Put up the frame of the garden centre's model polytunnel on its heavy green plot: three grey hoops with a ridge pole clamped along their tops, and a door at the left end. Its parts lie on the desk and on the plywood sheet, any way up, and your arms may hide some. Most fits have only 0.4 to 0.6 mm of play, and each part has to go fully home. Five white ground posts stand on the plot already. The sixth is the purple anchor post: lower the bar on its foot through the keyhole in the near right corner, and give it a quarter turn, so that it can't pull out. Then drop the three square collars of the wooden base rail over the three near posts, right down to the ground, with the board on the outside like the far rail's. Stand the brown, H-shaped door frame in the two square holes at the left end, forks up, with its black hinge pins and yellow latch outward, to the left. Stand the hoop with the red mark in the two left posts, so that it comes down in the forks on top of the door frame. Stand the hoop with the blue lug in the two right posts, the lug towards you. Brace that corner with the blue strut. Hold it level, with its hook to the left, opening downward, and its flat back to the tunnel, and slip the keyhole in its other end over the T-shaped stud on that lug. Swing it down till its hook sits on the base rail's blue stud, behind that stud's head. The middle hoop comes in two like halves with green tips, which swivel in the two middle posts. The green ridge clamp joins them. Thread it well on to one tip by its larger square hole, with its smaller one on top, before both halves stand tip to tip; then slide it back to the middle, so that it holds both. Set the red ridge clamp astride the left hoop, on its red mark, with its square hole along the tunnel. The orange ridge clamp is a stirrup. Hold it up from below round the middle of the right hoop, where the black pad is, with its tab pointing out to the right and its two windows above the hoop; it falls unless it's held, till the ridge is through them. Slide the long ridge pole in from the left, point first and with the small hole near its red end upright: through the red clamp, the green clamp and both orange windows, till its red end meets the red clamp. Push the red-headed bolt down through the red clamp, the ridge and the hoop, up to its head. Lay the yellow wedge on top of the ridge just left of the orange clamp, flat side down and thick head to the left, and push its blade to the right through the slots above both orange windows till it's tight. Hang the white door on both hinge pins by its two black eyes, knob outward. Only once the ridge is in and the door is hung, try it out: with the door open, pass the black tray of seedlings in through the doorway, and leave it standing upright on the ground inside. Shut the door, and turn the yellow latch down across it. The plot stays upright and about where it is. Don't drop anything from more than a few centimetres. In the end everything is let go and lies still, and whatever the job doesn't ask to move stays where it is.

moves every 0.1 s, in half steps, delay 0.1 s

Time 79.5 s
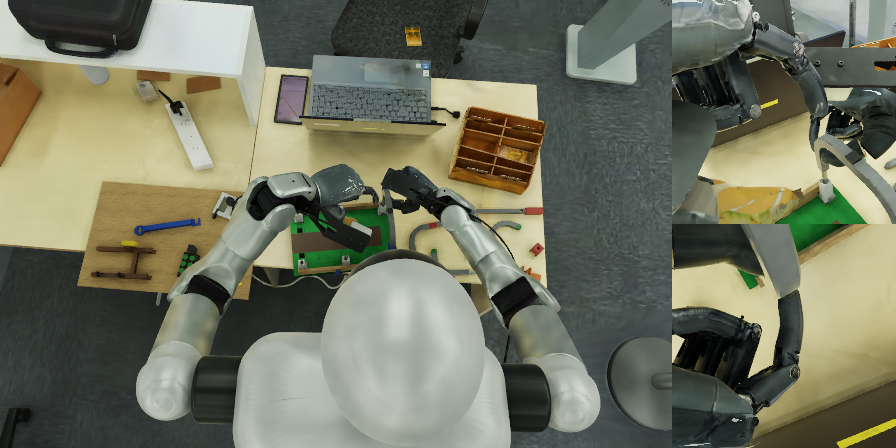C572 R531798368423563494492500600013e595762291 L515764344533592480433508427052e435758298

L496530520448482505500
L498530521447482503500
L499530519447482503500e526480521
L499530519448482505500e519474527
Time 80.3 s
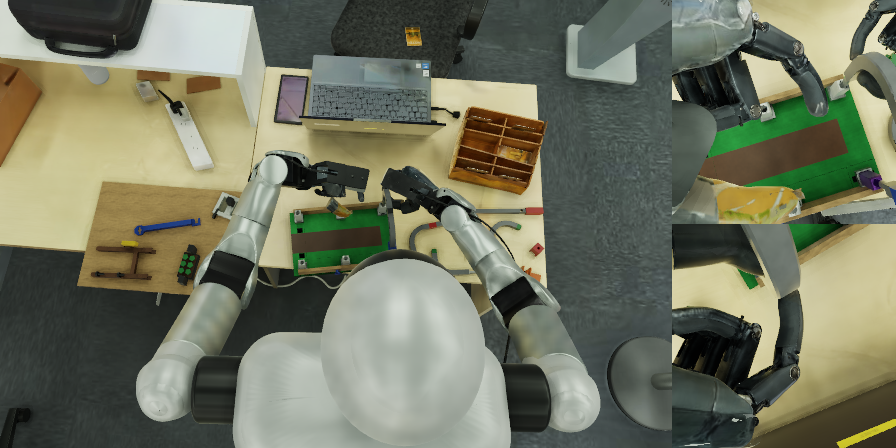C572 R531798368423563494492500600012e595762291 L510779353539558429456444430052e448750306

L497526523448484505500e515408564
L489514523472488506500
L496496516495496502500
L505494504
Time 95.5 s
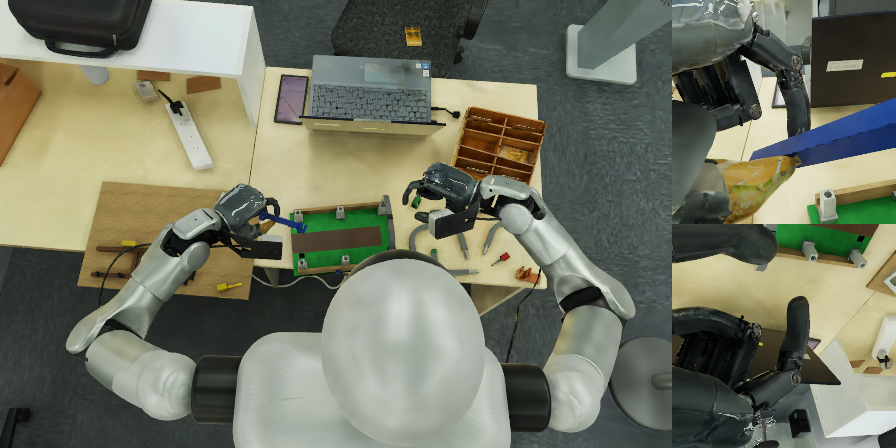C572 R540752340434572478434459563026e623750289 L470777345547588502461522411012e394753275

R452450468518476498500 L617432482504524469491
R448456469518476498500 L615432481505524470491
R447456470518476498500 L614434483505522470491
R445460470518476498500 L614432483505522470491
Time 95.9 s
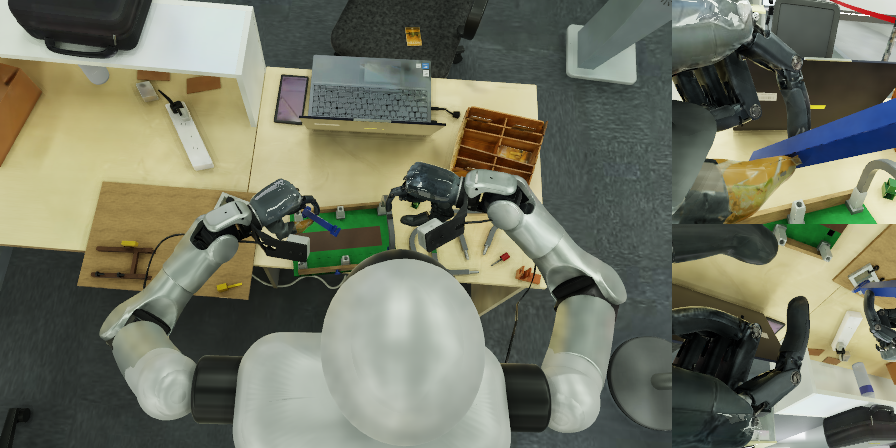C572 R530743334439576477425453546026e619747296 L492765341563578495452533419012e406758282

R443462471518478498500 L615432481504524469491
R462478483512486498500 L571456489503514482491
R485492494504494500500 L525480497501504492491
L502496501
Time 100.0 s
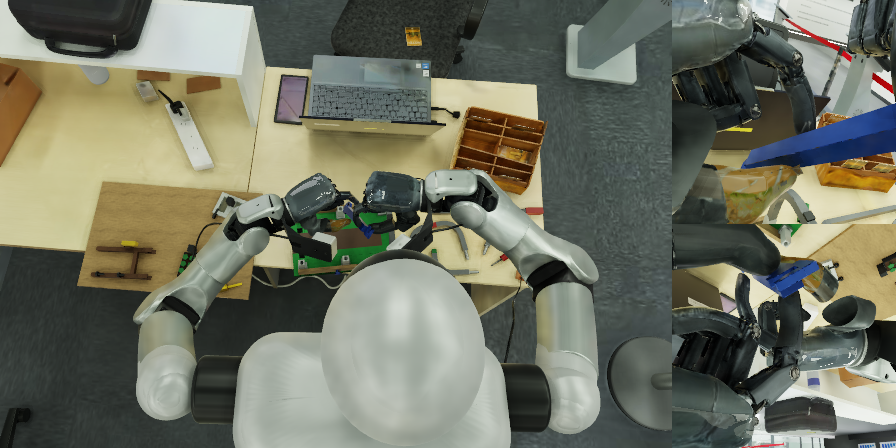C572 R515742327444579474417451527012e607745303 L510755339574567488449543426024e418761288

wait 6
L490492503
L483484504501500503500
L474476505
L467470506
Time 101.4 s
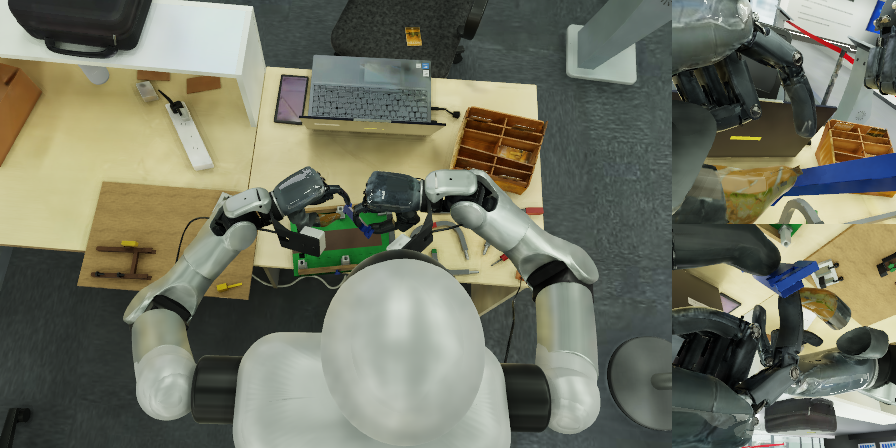C572 R515742327444579474417451527012e608745303 L504750340573567488449543426024e414760288

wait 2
R520496499509502504492 L496494488479498487500
R539494500519504507492 L495490474458494477500
R545496501522506509492 L497496471450492474500
R542500502523506507492 L498496473450494474500
R536502501523506507492 L498498478448492473500
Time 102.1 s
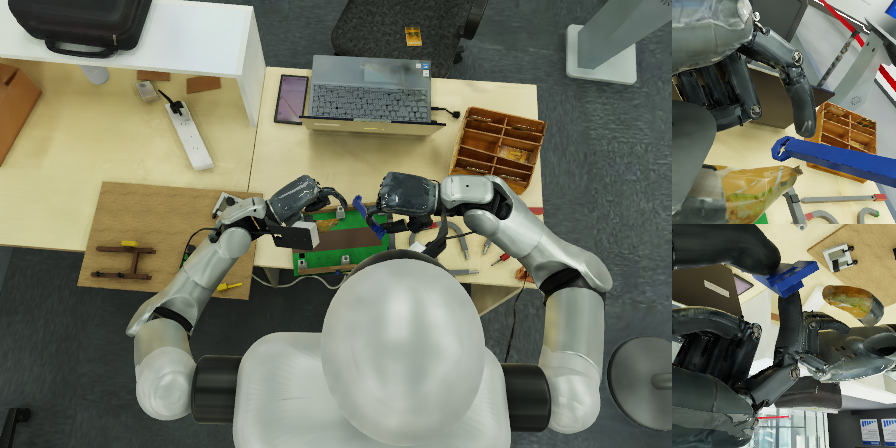C572 R521741328440579486421444522012e614746299 L503747336583550475457527414024e415763282

R534502501520506508492 L499498480448492473500
R528504500520504508492 L500502485448492473500
R525508501523506507492 L500502489451492472500
R518510503522506509492 L500504494451492472500
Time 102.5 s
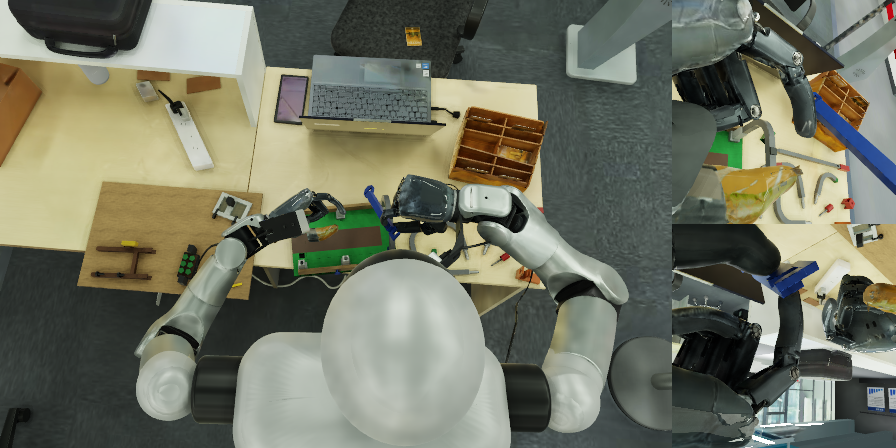C572 R527741328436576501425436515012e621747294 L502747333591523466465501406024e419768273

R514512501520504508492 L500506496448492473500
R507516503520504508492 L499510502448492473500
R503518503522506509492 L500512504449492471500
R497522503520506508492e508506486 L502514512449492471500
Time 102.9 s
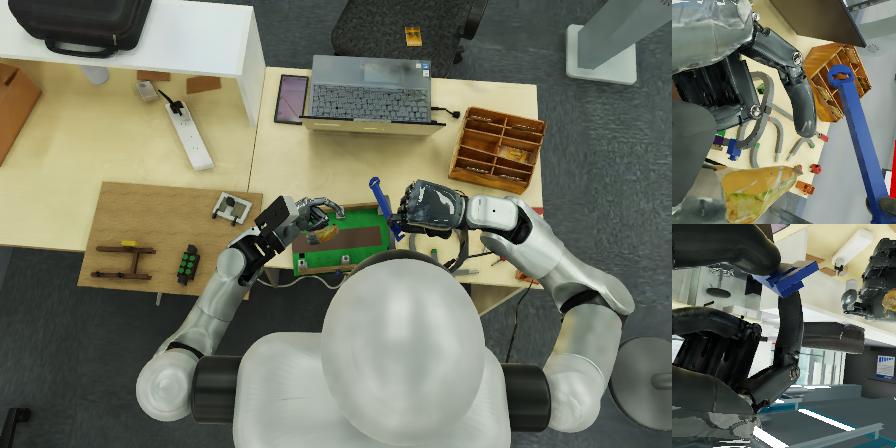C572 R530744329431571516429430507012e623750289 L502748333595492469468474409024e424771265

R491524501520504508492e506504491 L502516516448492473500
R487528506521506506492 L503520520450490474500
R482530508521506506492 L502522522450490474500
R474534507520506508492 L504524527448492473500e520502493
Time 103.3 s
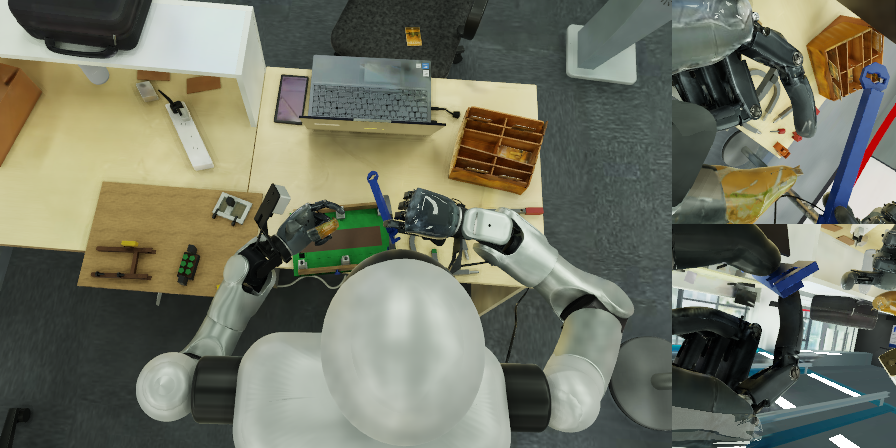C572 R528748330428563530433426497012e623752286 L502751337592465483466449421024e430773259

R469534507520506508492 L505524532449492471500e514502503
R465536506519504507492 L503526536452492475500
R463536507518504509492 L502528539452492475500
R461538506518504509492 L504528545451492472500
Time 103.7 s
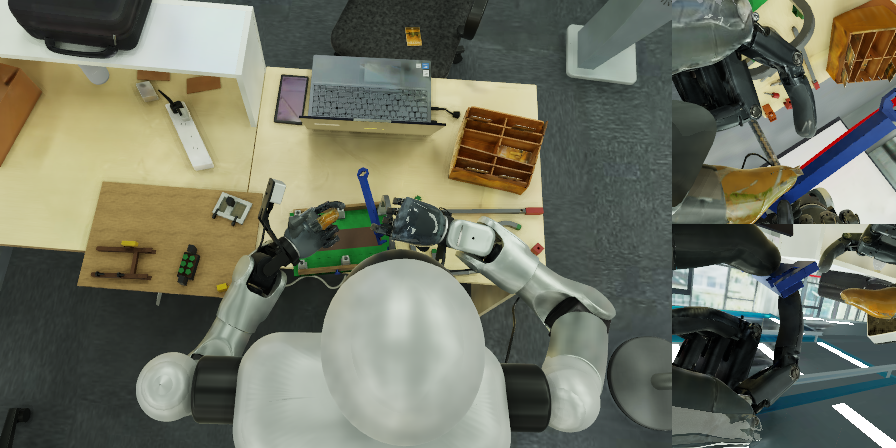C572 R521755332426553542437423487012e617758285 L502757343584445505458431441024e435773259

R461538506517504507492e458524498 L507530548449492471500e518498524
R477522504509504504492 L506514528470496484500e500498522
R491506501 L501504509
hold
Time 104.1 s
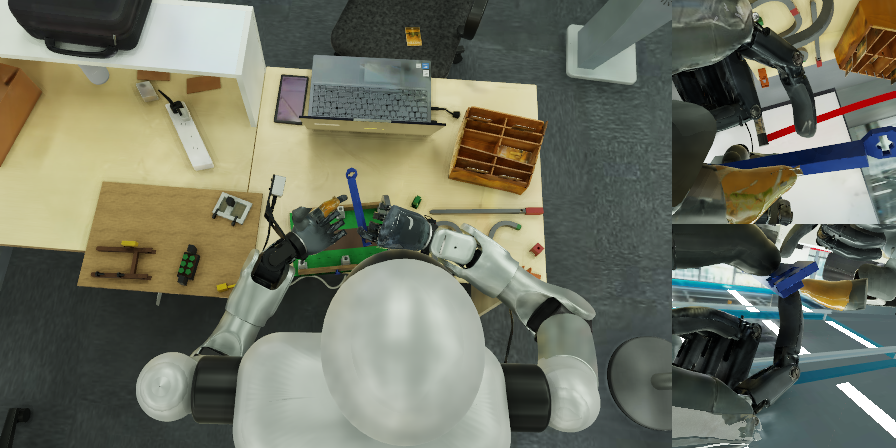C572 R516761333426547548439423481012e611762284 L503761350574437524449424459024e439773261

hold
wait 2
L512500509500498500500
L522500515
L526496517501498498500
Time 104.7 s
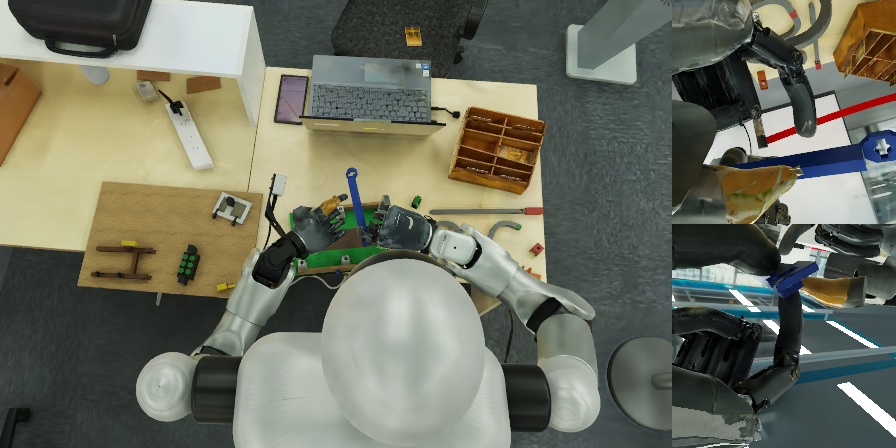C572 R515761333426546548439423482012e611762284 L504762351575438524450424459024e439773262

L522494515e495496528
L519496512501498498500e489496528
L507498509
L510492508
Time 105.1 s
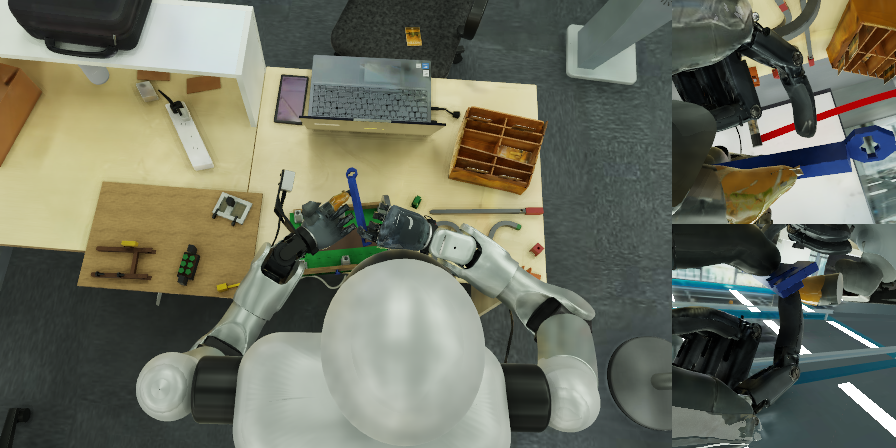C572 R515761333426546548439423482012e611762284 L508761353574437525450425458024e440773267

L519486507
L516488504
L506492502
hold
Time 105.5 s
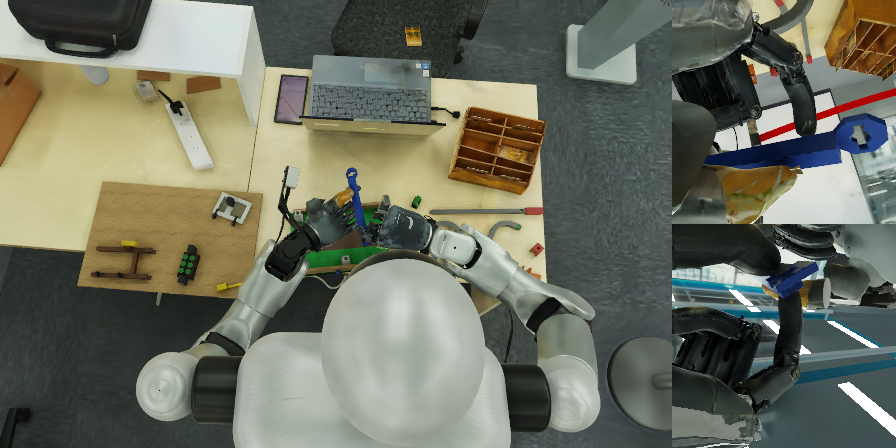C572 R515761333426546548440423482012e611762284 L510759354574437525450424458024e442772268

hold
L502500501501500498488
L502500501501500498488
L500500500500500500494
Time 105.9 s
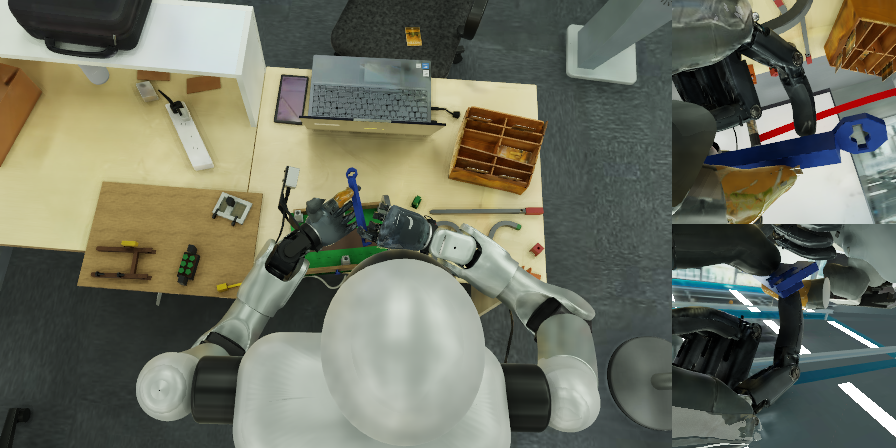C572 R515761333426546548440423482012e611762284 L511759355574437524450425458021e442772268

hold
hold
hold
L500500500500500500485
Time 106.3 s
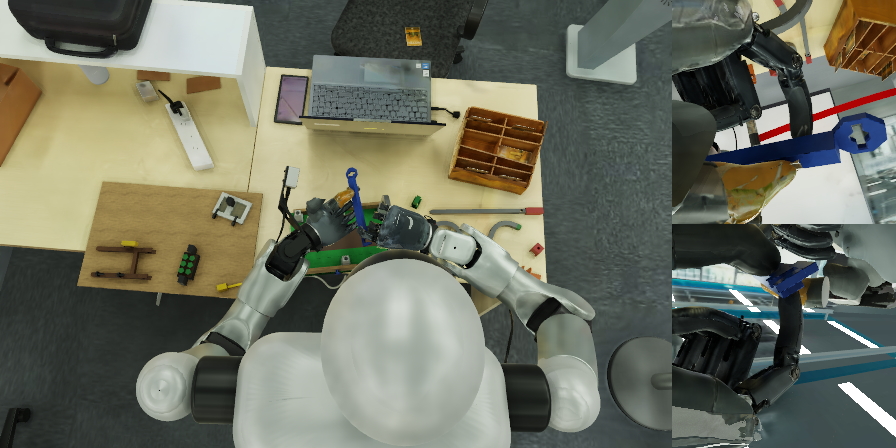C572 R515761333426546548440423482012e611762284 L511759355574437525450425458017e442772268

L500500500500500500485
L500500500500500500490
L500500500500500500490
L500500500500500500490
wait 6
R500500500500500500524
R500500500500500500524
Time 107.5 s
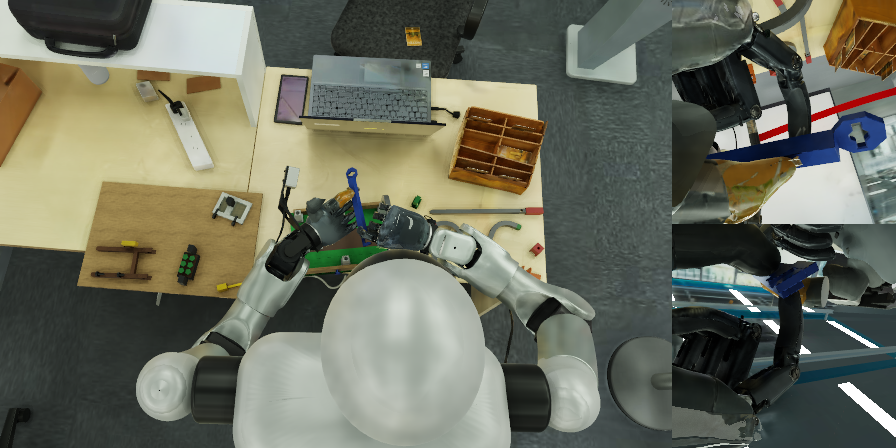C572 R515761333426546548439423481013e611762284 L511759355574437525450425458013e442772268

R500500500500500500515
hold
hold
hold
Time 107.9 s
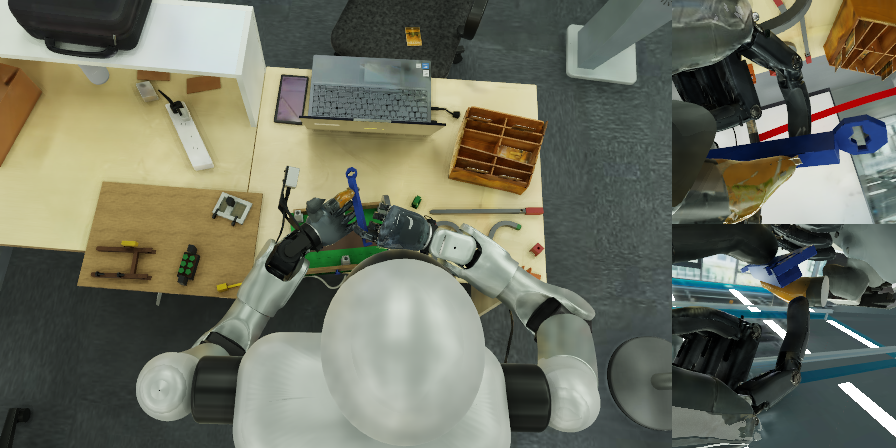C572 R515761333426546548439423481027e611762284 L511759355574437525450425458013e442772268

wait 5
R511494494
R523486485
R539478477
R548474472
R532486485
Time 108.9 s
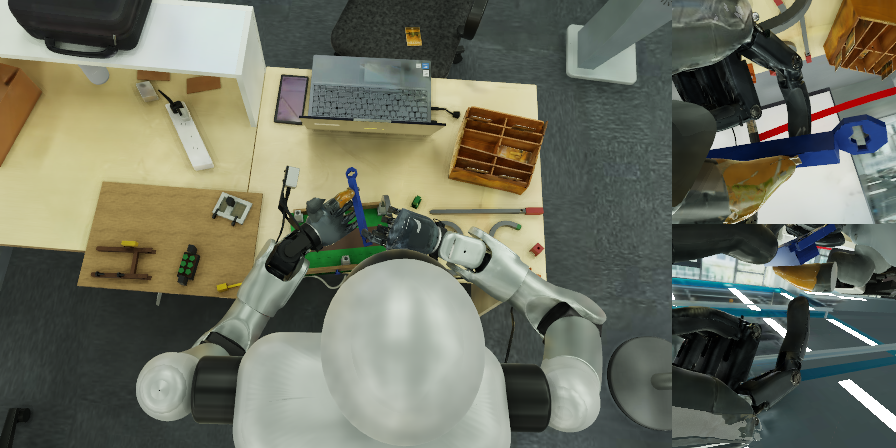C572 R521757329425546548440422481027e616761282 L511759355574437524449425458013e442772268

R512498496
hold
hold
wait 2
R509510504474500500530
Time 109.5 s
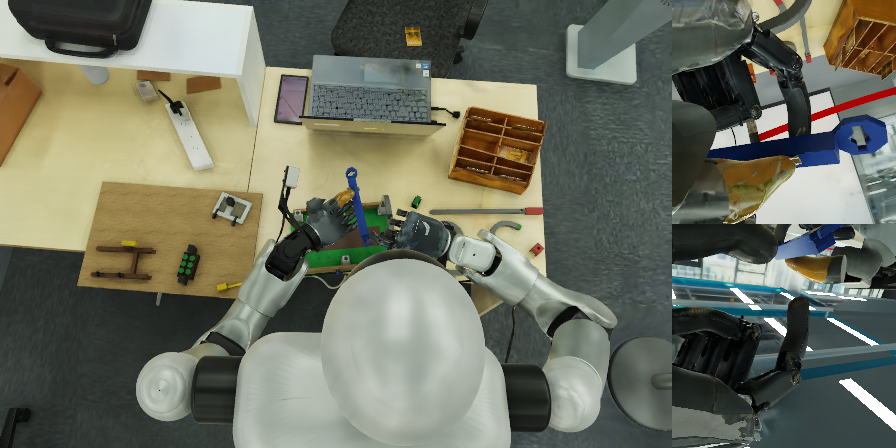C572 R523756328426546548440422481027e620759280 L511759355574437524449425458013e442772268

R519518506451502504530
R526522506445502504517
R526526506445502504500
R525526508445502502500
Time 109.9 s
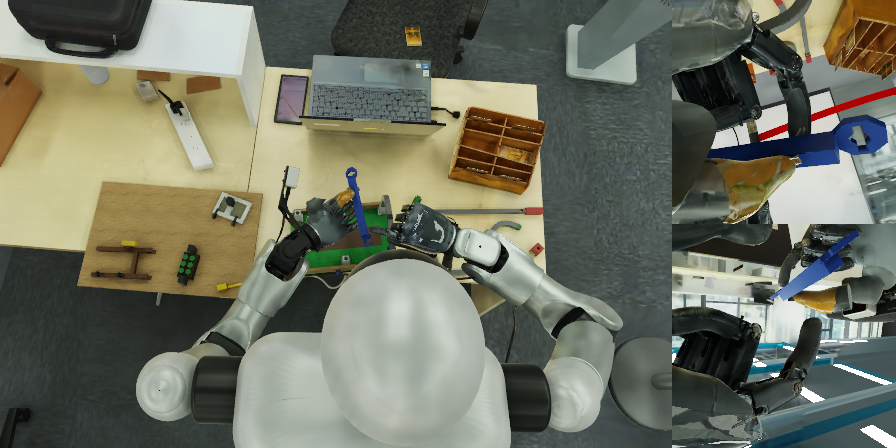C572 R527759328424557531443419509054e622759279 L511759355574437524449425458013e442772268

R525528508445504502500
R525528508445504502500
R525532508443504503500
R527532508443504503500
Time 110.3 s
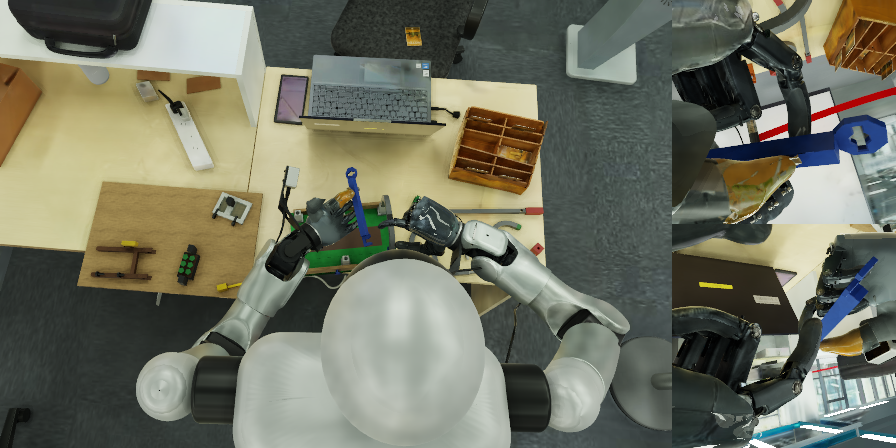C572 R531764329423563507445428542054e624758278 L511759355574437524449425458013e442772268

R527534508445504502500
R526534510445504502500
R526536510445504504500
R526538510445504504500
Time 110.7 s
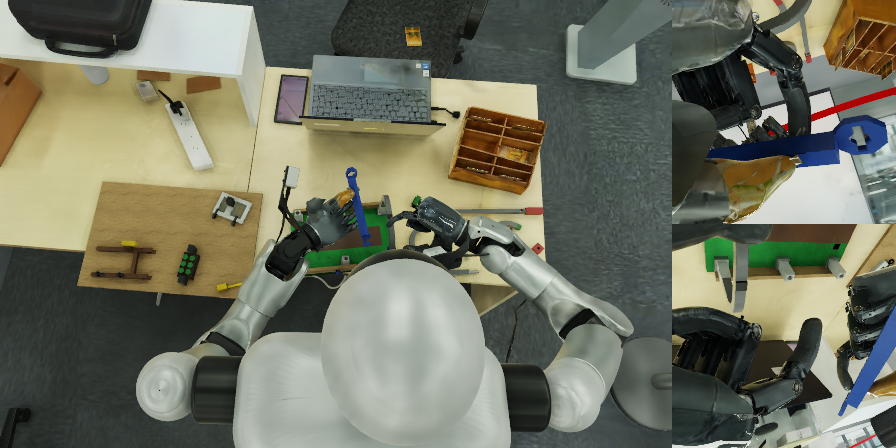C572 R536770331421559483448450569054e625757277 L511759355574437524449425458013e442772268

R527540508443504503500
R525540508443502503500
R524540510445502502500
R523540511445504502500
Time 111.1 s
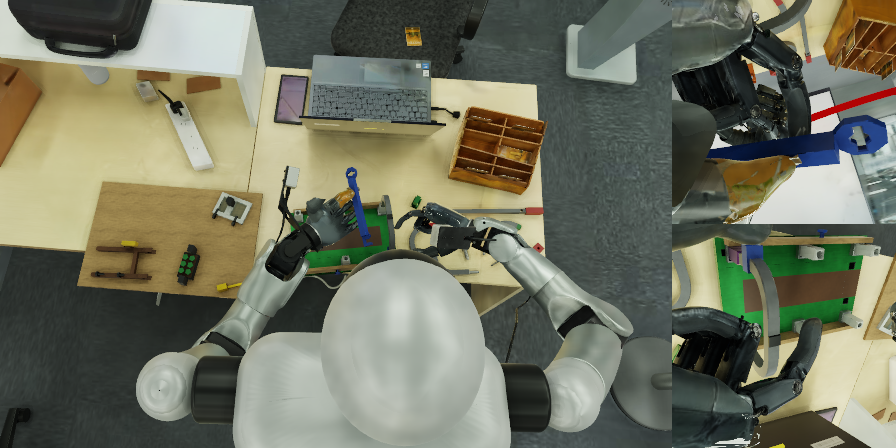C572 R542778332419544462450482585055e625757278 L511759355574437524449425458013e442772268

R524542510445504504500
R522544509445504504500
R522546509443504503500
R522548509443502503500
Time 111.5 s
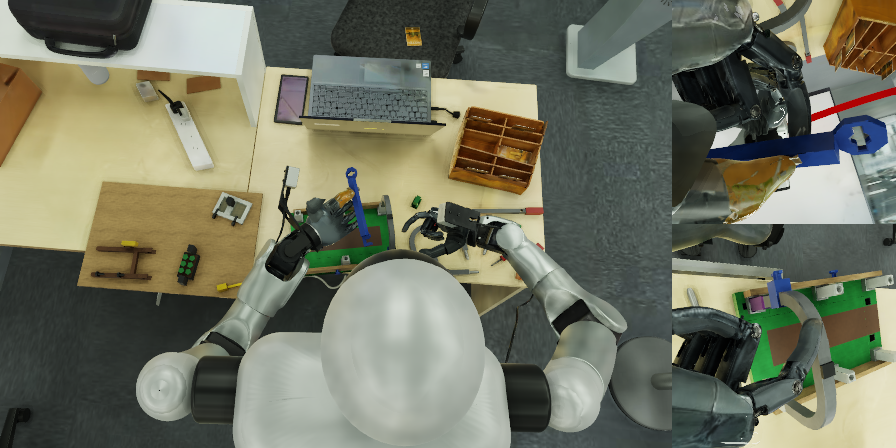C572 R547786333417523450452516586055e622758280 L511759355574437524449425458013e442772268

R522548509445502502500
R522550509445504502500
R522550509443504503500
R512532507467502502500
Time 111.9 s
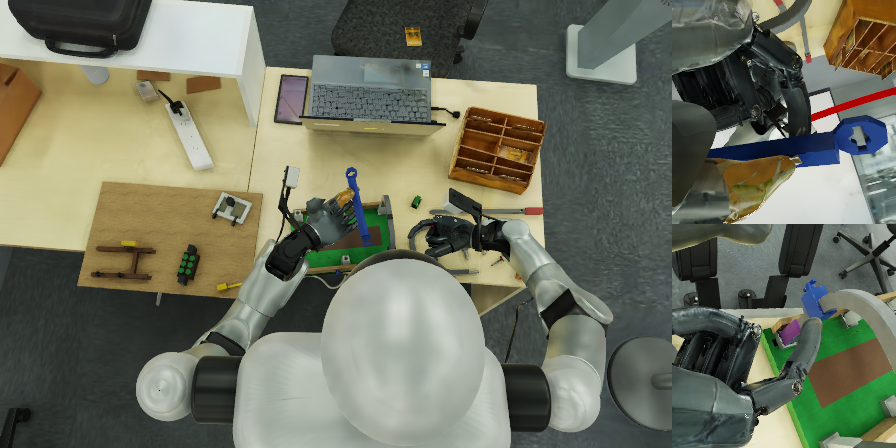C572 R552796335415499447453549574055e617759284 L511759355574437524449425458013e442772268

R500510504494500500500
hold
hold
hold
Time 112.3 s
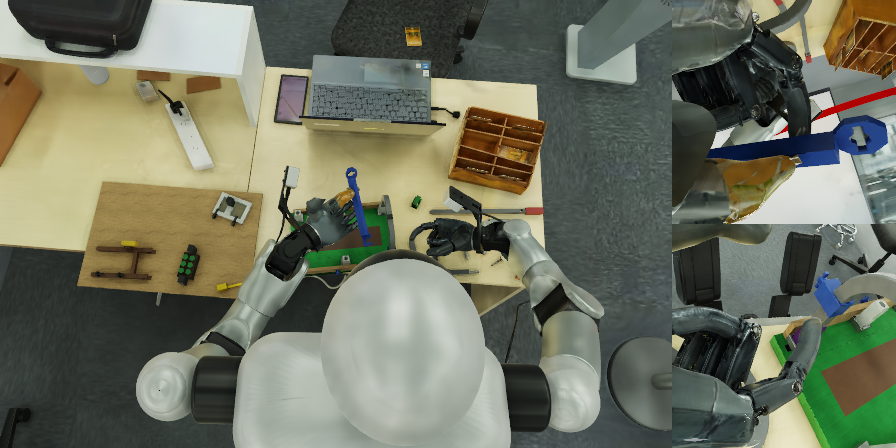C572 R553799335415494448453555569055e614759286 L511759355574437524449425458013e442772269

hold
L500462500
L500424500
L501400498
L503402499
L503438499
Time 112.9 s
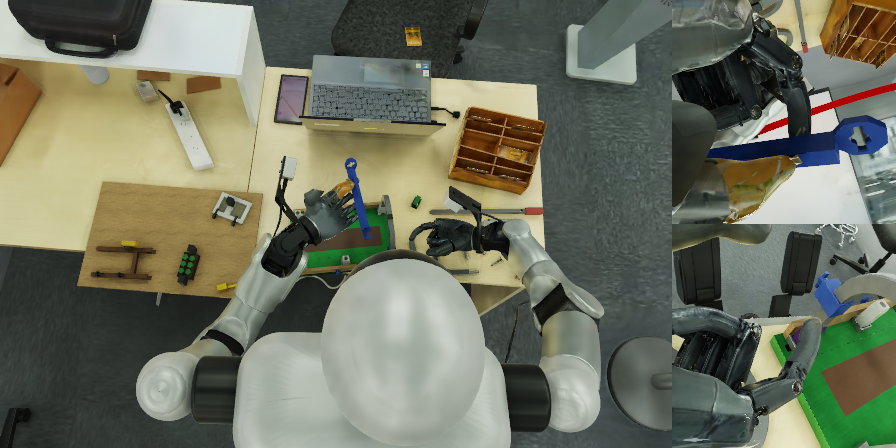C572 R553799335415494447453555569055e614759286 L510746355574438526450424459013e442772271

L503474499
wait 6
Le501500498
L503502499503500503491e501500498
L505504498506498507491e501500496
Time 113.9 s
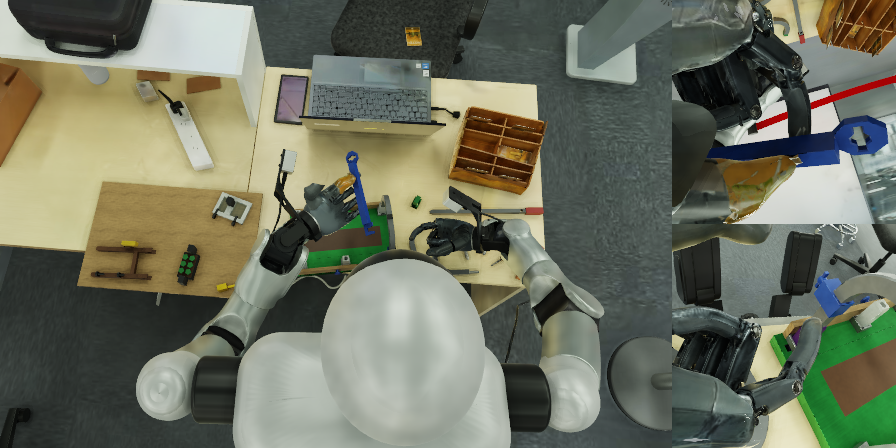C572 R553799335415494447453555569055e614759286 L511740355574437524450425458012e443771273

L509508495509498510491e502502494
L510510491513500511491e502502494
L513514490515500517491e501502492
L516518487518500520491e503502493
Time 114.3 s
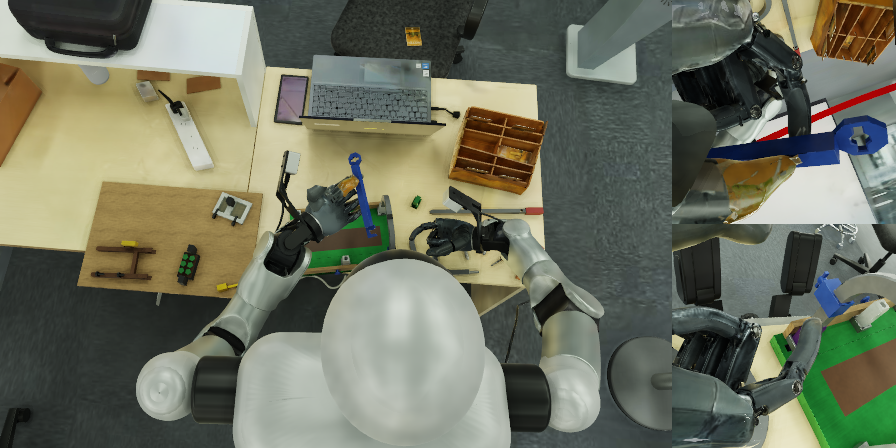C572 R553799335415494447453555569055e614759286 L512741354579442520457425451012e443771273

L521520485519502523491e504502491
L524524482522502526491e504502489
L526526478524504527491e505502487
L528532472525506529491e503504486
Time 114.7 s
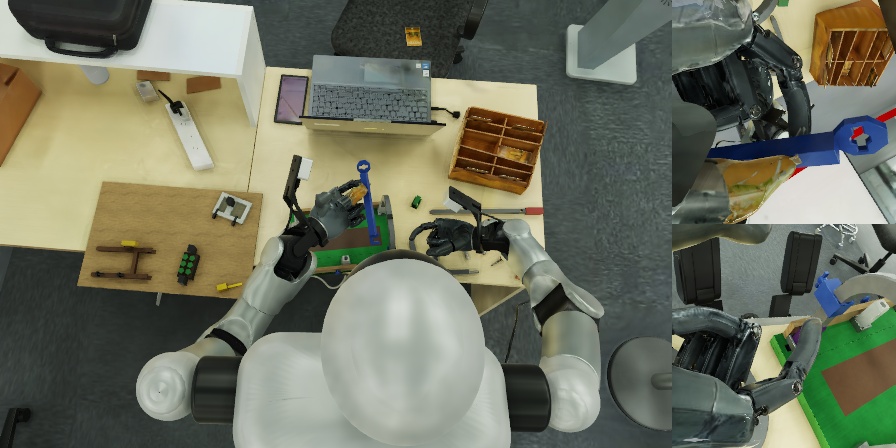C572 R553799335415494447453555569055e614759286 L517745350588454511469427439012e444771271

L531538469525506534491e503502486
L535542466526508536491e505502487
L536544465528510539491e506502485
L536550463527512541491e506502485
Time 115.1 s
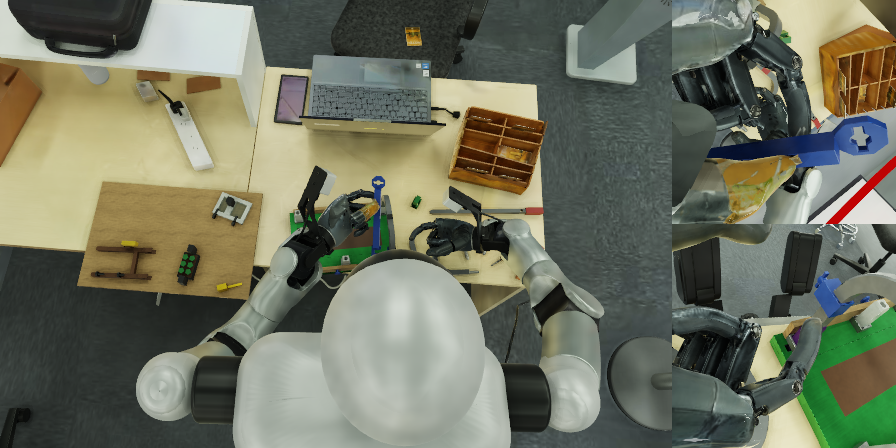C572 R553799335415494447453555569055e614759286 L523752344597477499484435426012e445772269

L535554460529512542491e506502485
L534560458528514543491e506502485
L530564456527516545491e506502485
L526568456527516547491e506502485
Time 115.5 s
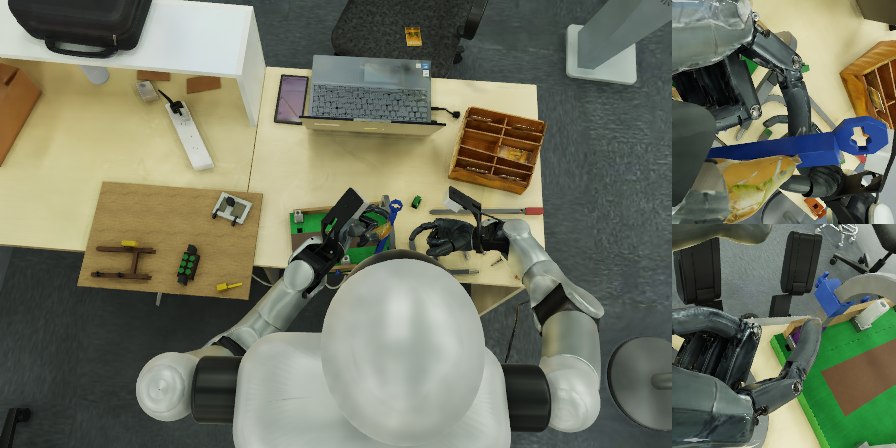C572 R553799335415494447453555569055e614759286 L530763336599510488495450414012e446772266

L521570457525516546491e507502483
L519572458525516546491e507502483
L514572460524516548491e506502485
L507572462522516547491e506502485
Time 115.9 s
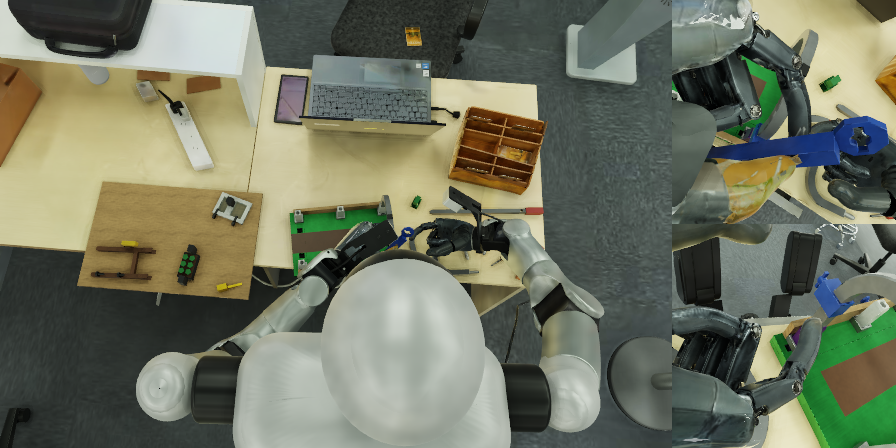C572 R553799335415494447453555569055e614759286 L534777328587547483499467406012e447773263

L501568464521514545491e504502484
L496566466521514545491e504502484
L492562471519514544491e505500487
L488558476518512542491e505500487
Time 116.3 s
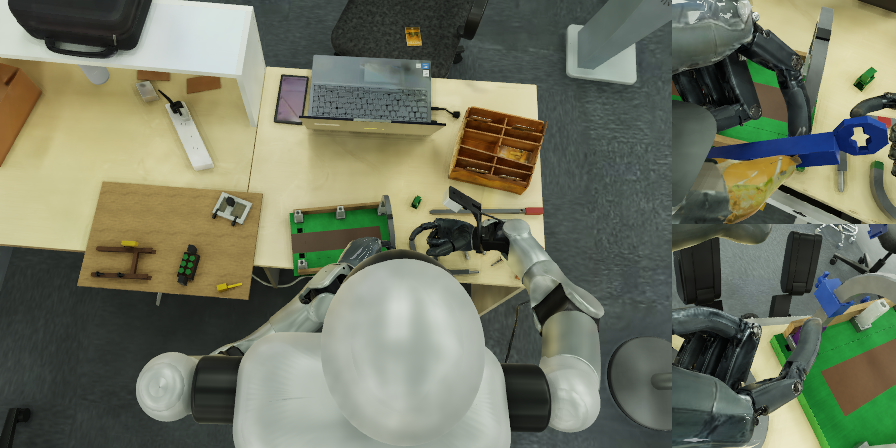C572 R553799335415494447453555569055e614759286 L534791321564575485497483401012e448773261

L485552479517510539491e505500487
L484546481516510536491e504500489
L482540484515510534491e504500491
L483534489513508531491e504500491
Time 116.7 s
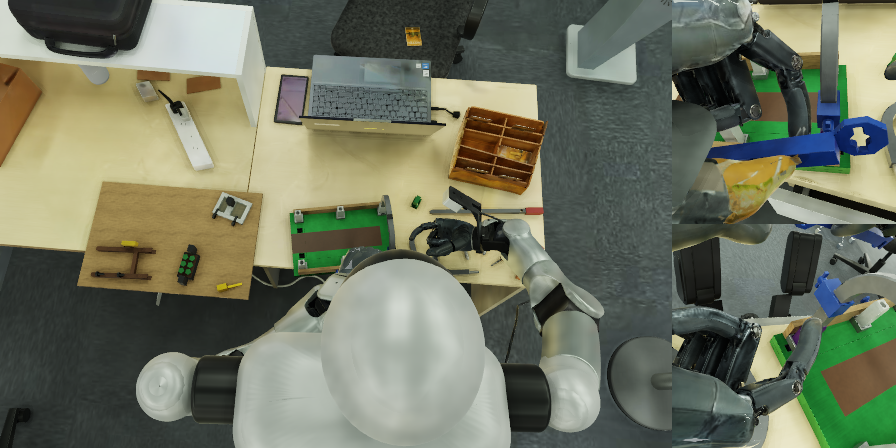C572 R553799335415494447453555569055e614759286 L531801318539592493492495400012e449773259

L485528490511506526491e504500491
L487522490509504521491e503500493
L488518493508502518491e500500494
L491512494506502513491e501500496
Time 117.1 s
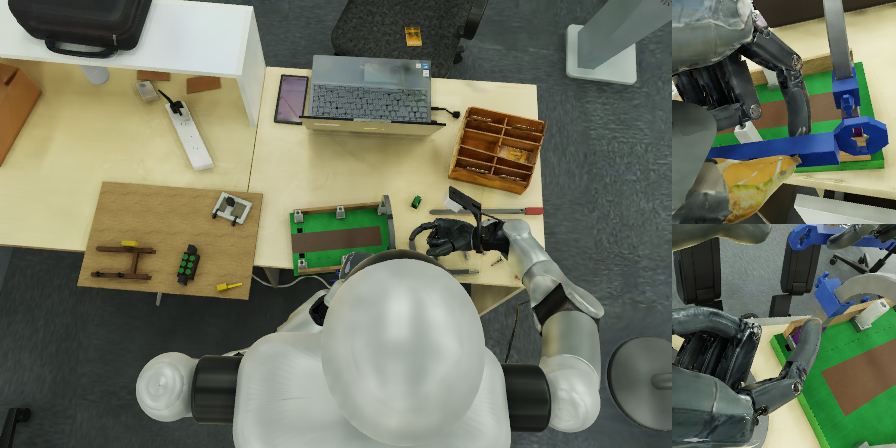C572 R553799335415494447453555569055e614759286 L528805317522598500489502401012e450773257

L495508496502502507491e501500498
L497504497e498500499
hold
hold
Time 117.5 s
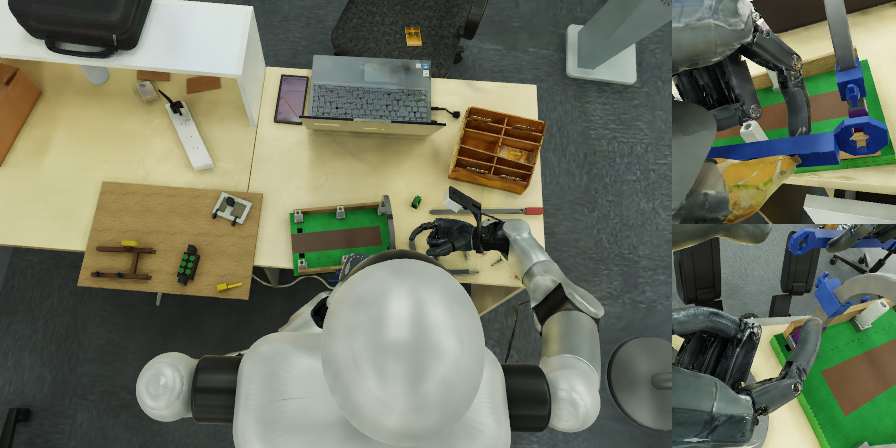C572 R553799335415494447453555569055e614759286 L527807316518598501488503401012e450773257

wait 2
L499504508
L499504519
L499504525
L499502525e520496493
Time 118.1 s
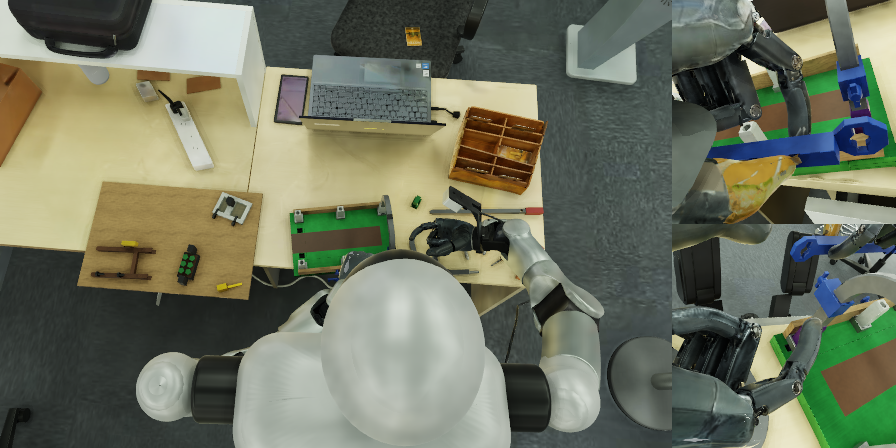C572 R553799335415494447453555569055e614759286 L526808318517599501488503401012e450773257

L499502525e523496490
L504504517
L503502510
L502500505
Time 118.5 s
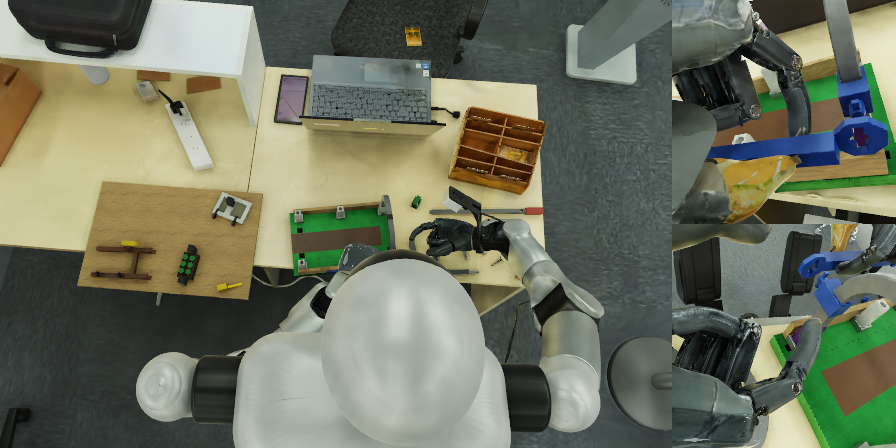C572 R553799335415494447453555569055e614759286 L526808322517599501488503401012e453772257

L502500501
hold
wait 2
L500498504498496499491
L500498506494492500491
